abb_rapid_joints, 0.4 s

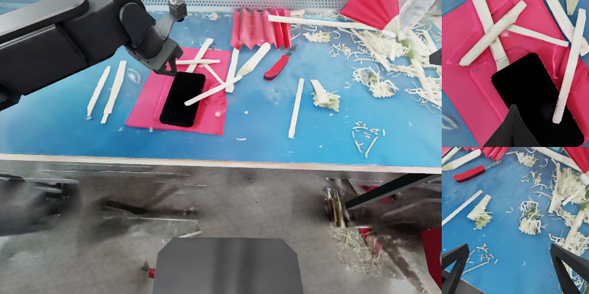R joints -21 57 -5 -113 -71 4 86, 520 -366 174, 58 27 -77, 42 -91 1, 99. L joints 67 -41 -73 100 71 16 -72, 604 141 59, 31 -25 -92, -64 -77 0, 0. Torso joints 100. Base. Camera 219 25 373, 50 0 -87, 0 -100 0
T_ROB_R: MoveAbsJ [-20.8,57.5,-5.2,-113.1,-70.9,3.8,86.0], vmax, fine, tool0;
T_ROB_R: g_MoveTo 99.0;
T_ROB_L: MoveAbsJ [66.6,-40.6,-72.8,100.2,71.3,16.5,-71.5], vmax, fine, tool0;
T_ROB_L: g_MoveTo 0.0;
Set_torso [100.0];
Set_base [0.0,0.0,0.0];

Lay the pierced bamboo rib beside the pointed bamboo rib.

T_ROB_L: MoveAbsJ [66.6,-36.0,-73.3,100.0,71.0,12.8,-70.7], vmax, fine, tool0;
T_ROB_L: g_MoveTo 31.0;
